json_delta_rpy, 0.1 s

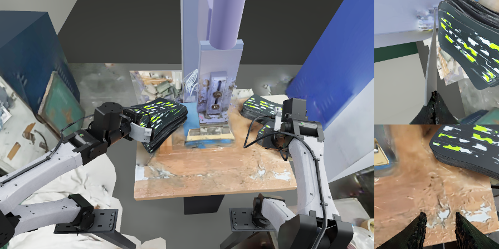R 219 -351 168, 39 -7 -92, -18 -98 0, 30. L 307 118 216, 79 -38 -48, -42 24 -88, 1. Camera -176 -43 853, 57 -1 -82, -1 -100 0

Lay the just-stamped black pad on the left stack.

{"right": {"grip": 0.31}, "left": {"position": {"x": 0.9, "y": -1.4, "z": -2.9}, "grip": 0.00}}
